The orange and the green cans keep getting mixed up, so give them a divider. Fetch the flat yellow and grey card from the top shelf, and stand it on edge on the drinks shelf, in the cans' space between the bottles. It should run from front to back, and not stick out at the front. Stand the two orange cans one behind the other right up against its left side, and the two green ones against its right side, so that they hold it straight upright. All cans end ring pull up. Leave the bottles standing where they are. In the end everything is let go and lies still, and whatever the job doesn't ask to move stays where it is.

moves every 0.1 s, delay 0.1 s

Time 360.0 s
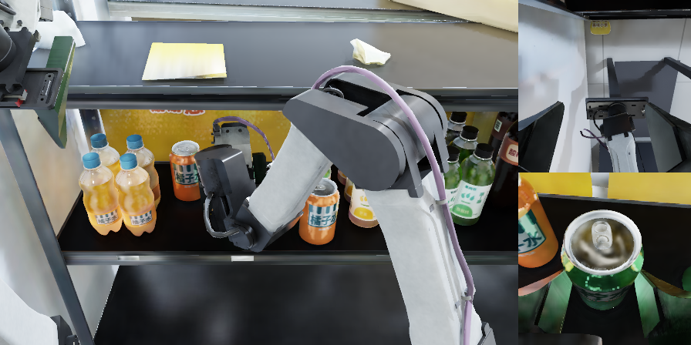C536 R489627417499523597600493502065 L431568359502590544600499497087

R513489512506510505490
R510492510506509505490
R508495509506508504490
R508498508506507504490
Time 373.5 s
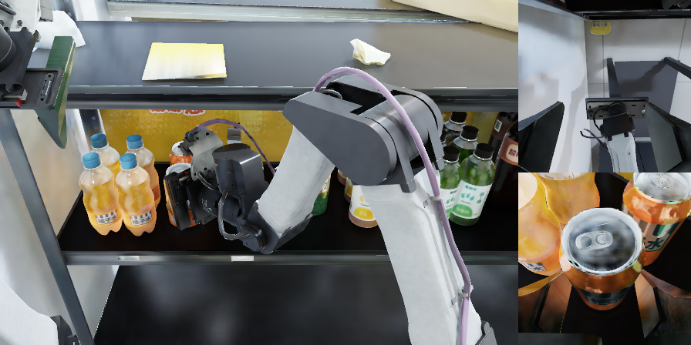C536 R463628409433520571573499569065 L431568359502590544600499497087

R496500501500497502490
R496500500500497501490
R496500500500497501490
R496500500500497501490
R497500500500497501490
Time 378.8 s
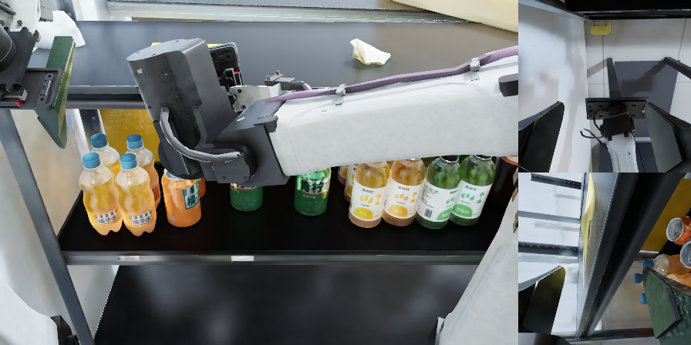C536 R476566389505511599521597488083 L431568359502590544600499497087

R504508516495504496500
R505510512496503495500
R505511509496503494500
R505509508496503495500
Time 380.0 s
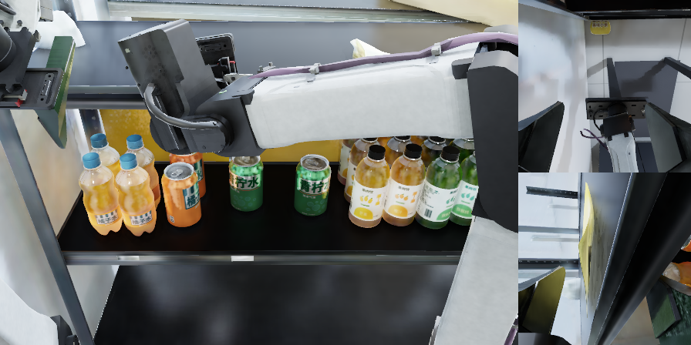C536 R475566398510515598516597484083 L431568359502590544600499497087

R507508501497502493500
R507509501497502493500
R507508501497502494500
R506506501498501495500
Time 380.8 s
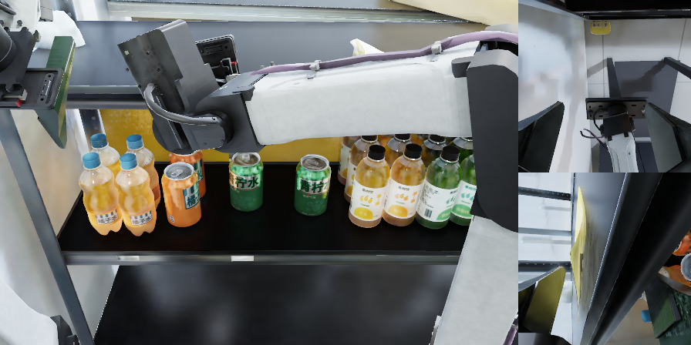C536 R476568398511517598521596481083 L431568359502590544600499497087

hold
hold
hold
hold
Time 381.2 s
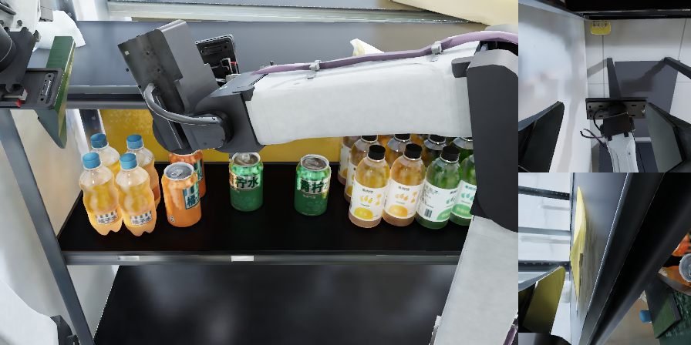C536 R476568398511517598522596481083 L431568359502590544600499497087

R501498500
hold
hold
hold
R501505499499500500500
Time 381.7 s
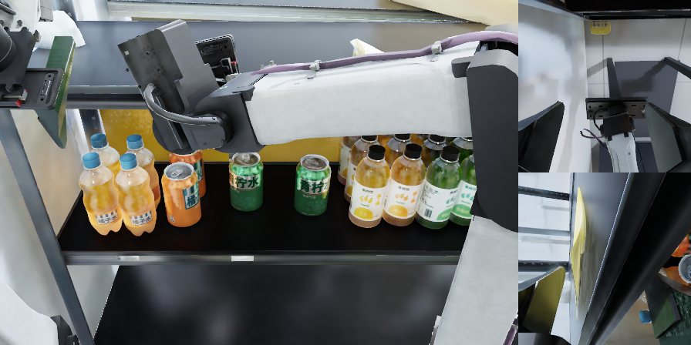C536 R476568398512517598522596481083 L431568359502590544600499497087

R501511498497500500500
R501518498495500499500
R501523498494499498500
R500521498495499498500
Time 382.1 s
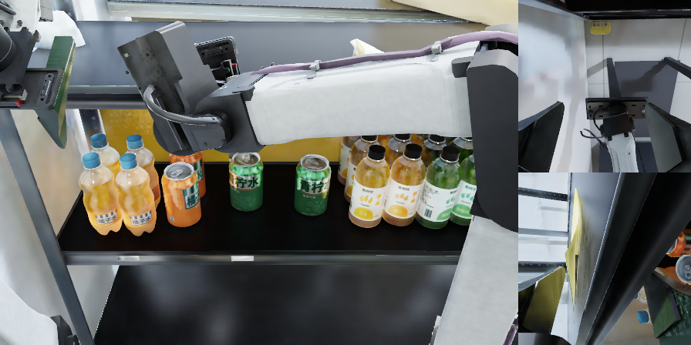C536 R477570398512518598523595479083 L431568359502590544600499497087

R499518499496499499500
R498516499496499499500
R498516499496499499500
R498515491497496499500
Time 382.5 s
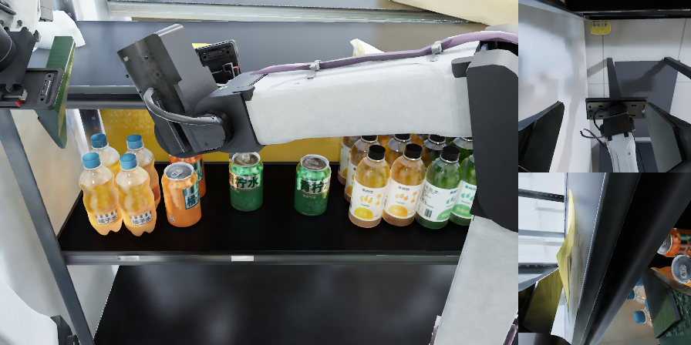C536 R477571398513519597523595478083 L431568359502590544600499497087

R498513484497494499500
R498512477498491499500
R500510472498490498500
R498509467498488497500
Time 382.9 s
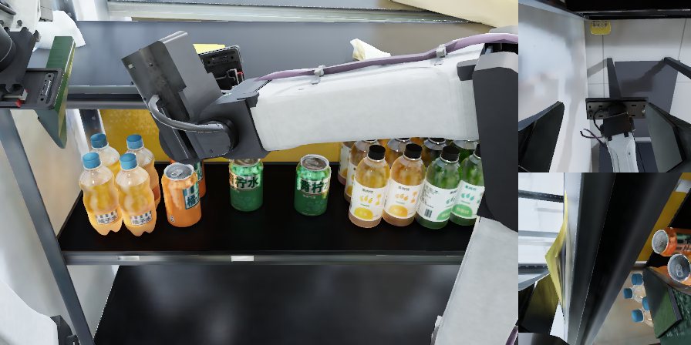C536 R479572396512519597521595478084 L431568359502590544600499497087

R495509466498487497500
R494509474498489497500
R494509483497491497500
R494509489497493497500
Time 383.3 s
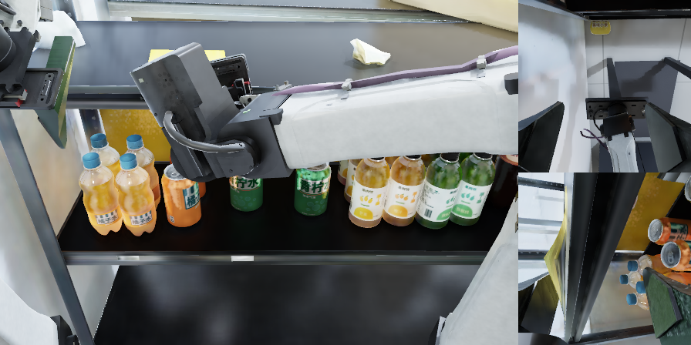C536 R479572389506519598523595480084 L431568359502590544600499497087

R494509490497494497500
R494499491499493499500
R494490492501492501500
R494485492503489504500
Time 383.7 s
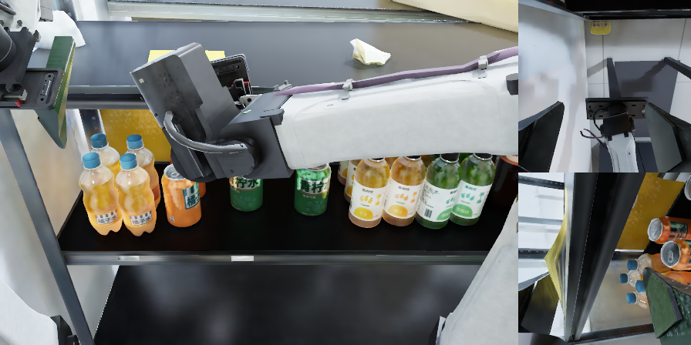C536 R479572389505519598523595480084 L431568359502590544600499497087

R494480492505488507500
R494478492507487511500
R494477493508486513500
R493477493508485514500
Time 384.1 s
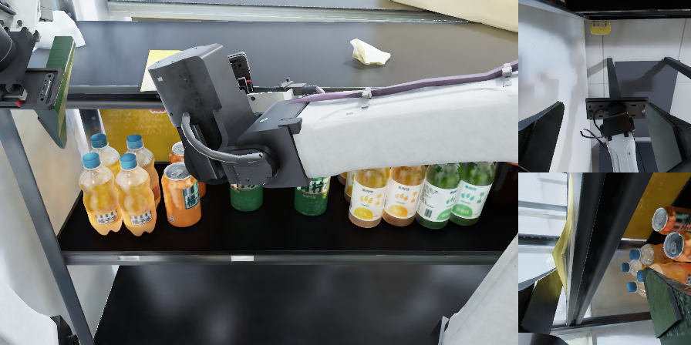C536 R478571387494517598524596484084 L431568359502590544600499497087

R493476494508485515500
R494474495508485516500
R494474494508484516500
R494474493508484516500
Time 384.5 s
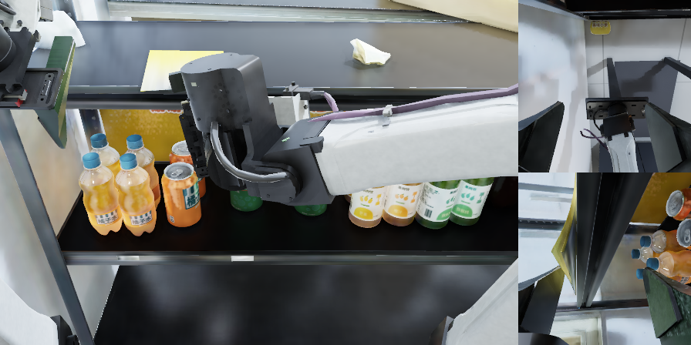C536 R476570385481513597517598490084 L431568359502590544600499497087

R494473492508484516500
R495475493506488514500
R496476494505492511500
R497478495505494509500
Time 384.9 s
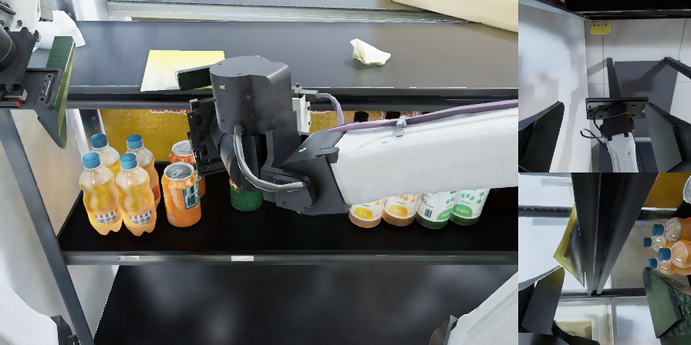C536 R475568385470508595510599494084 L431568359502590544600499497087

R499481496504496508500
R501481496504497508500
R502483497504497507500
R502485497503498506500
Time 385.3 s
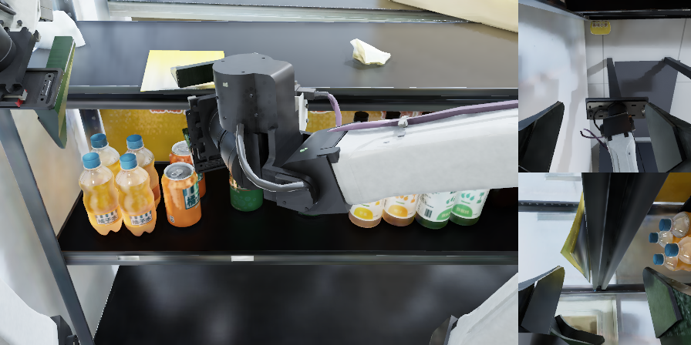C536 R474566384467506594507600496084 L431568359502590544600499497087

R501490499502499504500
R500496499
hold
hold
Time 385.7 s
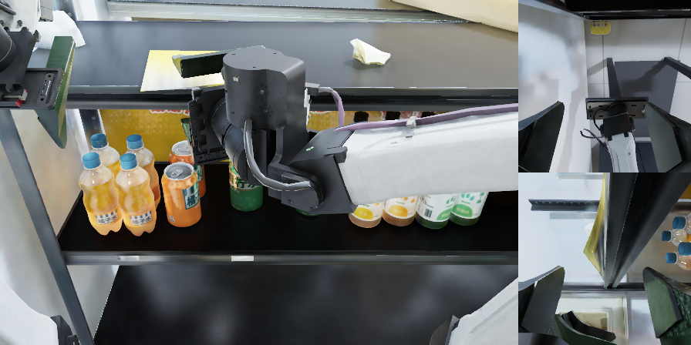C536 R475563384466502594502600499084 L431568359502590544600499497087

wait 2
R501504504499504497500
R502506508498507495500
R502508513496511492500
R502511517495514489500
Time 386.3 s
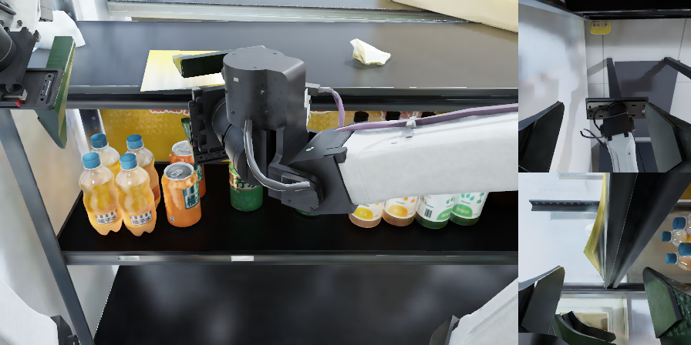C536 R475563384467502594503600498084 L431568359502590544600499497087

R502512520494516487500
R504515520493518486500
R505517520493518486500
R506517519492518486500
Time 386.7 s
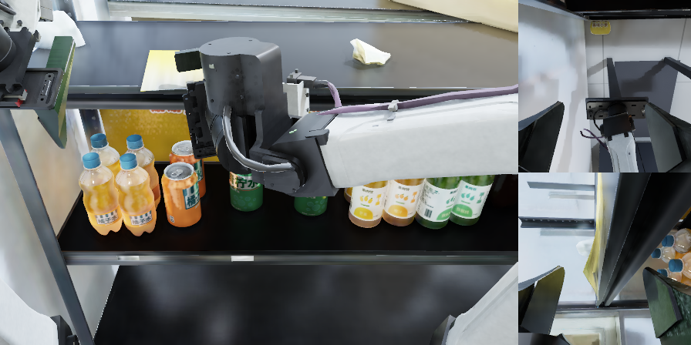C536 R476564389479508598510599494084 L431568359502590544600499497087

R506521516492517486500
R506523513492515487500
R506528509492512488500
R505531505493509489500
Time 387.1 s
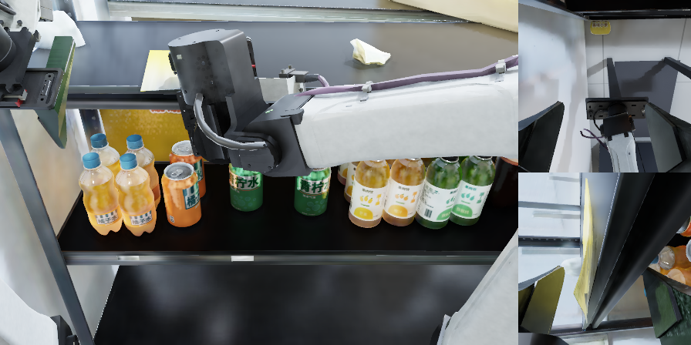C536 R477568393492515599518597487084 L431568359502590544600499497087

R504524503495507491500
R503515502497506493500
R502511502498505494500
R501510502498505495500
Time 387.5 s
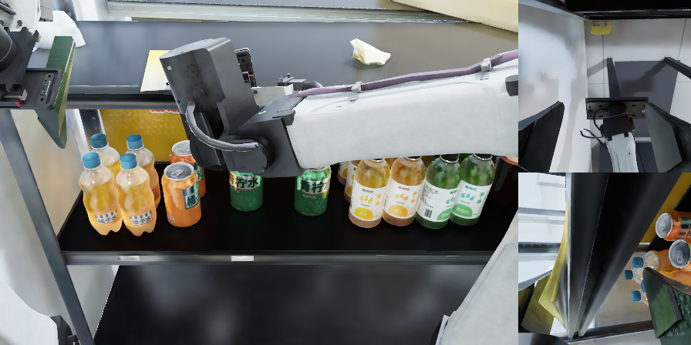C536 R478572394496519598521596482084 L431568359502590544600499497087

R500509495499501495500
R500509488500498495500
R499508481501495495500
R501509475502492495500
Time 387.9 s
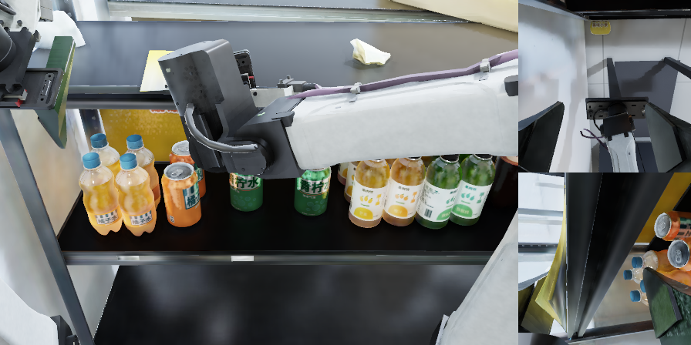C536 R478572393496519598521596483084 L431568359502590544600499497087

R501508480502494495500
R500508487501495494500
R497508493500497494500
R497508494499497494500
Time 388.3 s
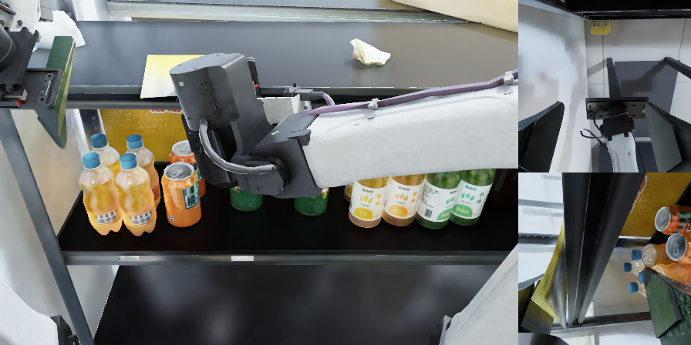C536 R479572389492516598521597486084 L431568359502590544600499497087

R497499495500496498500
R496490495501495501500
R496485494502493504500
R497479493504491507500
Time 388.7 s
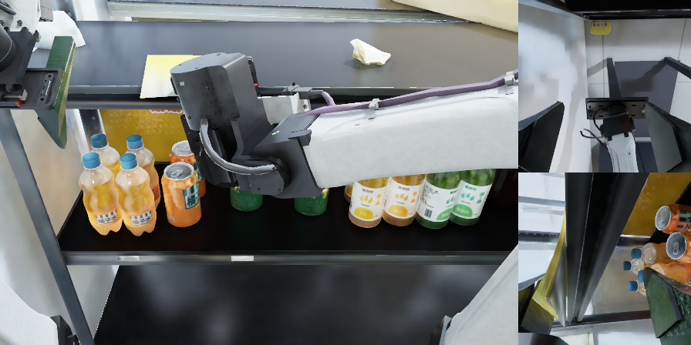C536 R478572388490516598522597487084 L431568359502590544600499497087

R498478492505489510500
R499479491506488511500
R498481491506487512500
R498480493506487512500
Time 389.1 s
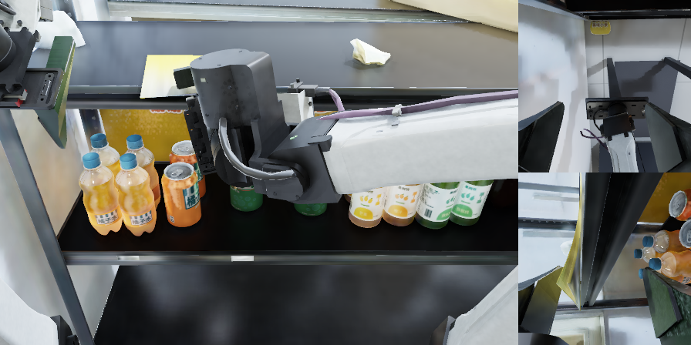C536 R477568385480512597516598491084 L431568359502590544600499497087

R498479493506488512500
R497478493506487513500
R498481494505490510500
R499484497504494507500
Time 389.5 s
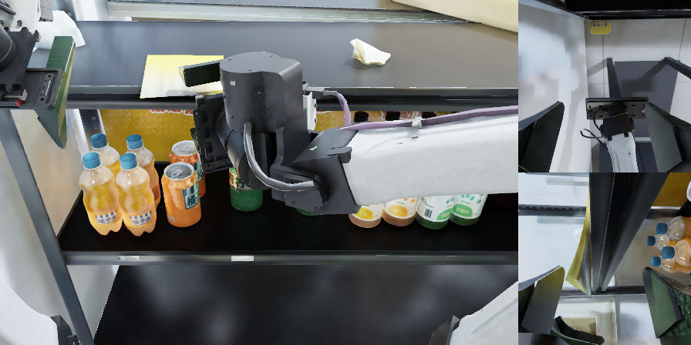C536 R477566383469507595508600496084 L431568359502590544600499497087

R499486498503496506500
R500488499502498504500
R501490499502498504500
R502490500502499504500
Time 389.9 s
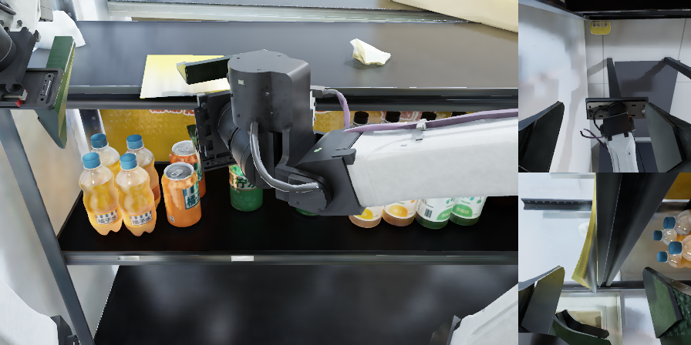C536 R476565383465505594506600497084 L431568359502590544600499497087

R502491500502499504500
R502494500
R500498500
R500500500
